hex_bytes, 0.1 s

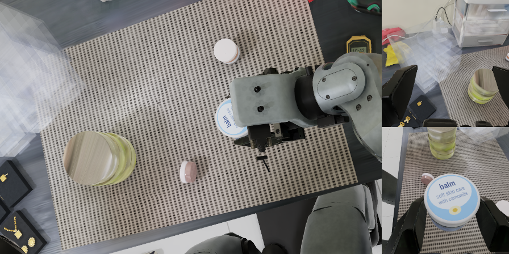R -164 652 64, -86 50 -14, -15 3 99, 48. L -509 546 -67, 10 27 96, 99 -3 -10, 82. Camera 771, -33 94 8, 94 33 0

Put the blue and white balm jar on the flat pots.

8488358737EF83B82E8CA800800800800800800000
